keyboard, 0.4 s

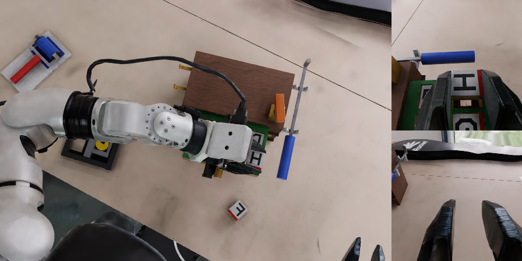R 252 692 -44, 34 20 92, 94 0 -34, 28. L 95 704 92, 86 47 -23, -26 1 -97, 27. Camera 832, 0 98 19, 100 0 0

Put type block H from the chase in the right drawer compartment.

L> a6 f1 w1 j3 x27
